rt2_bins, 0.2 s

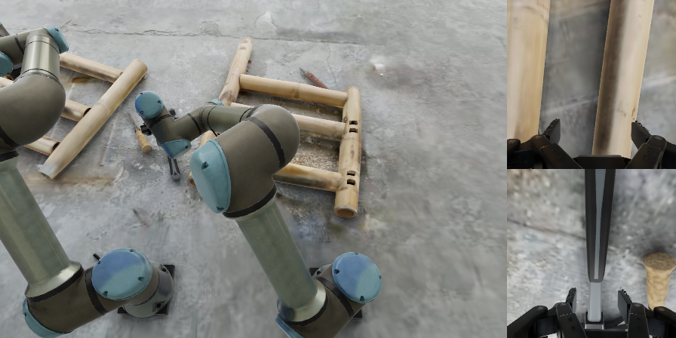R 554 305 51, 41 14 -90, -32 95 0, 54. L 634 746 116, 0 0 -100, 97 -24 0, 87. Camera -155 -17 952, 52 -1 -85, 1 -100 2

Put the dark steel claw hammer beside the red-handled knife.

0 128 129 123 128 128 128 97 128 128 128 128 128 128 0
